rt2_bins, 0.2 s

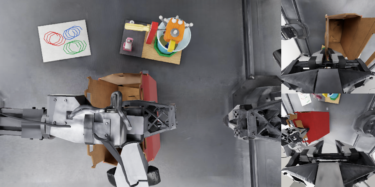R -24 -238 337, -2 38 -93, 3 -93 -38, 46. L -13 -60 272, 7 -29 -95, -4 95 -29, 2. Camera 1 -9 867, 6 -7 -100, -2 -100 7

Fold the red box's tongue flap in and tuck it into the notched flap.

0 128 128 128 128 128 128 45 128 122 124 127 128 128 255
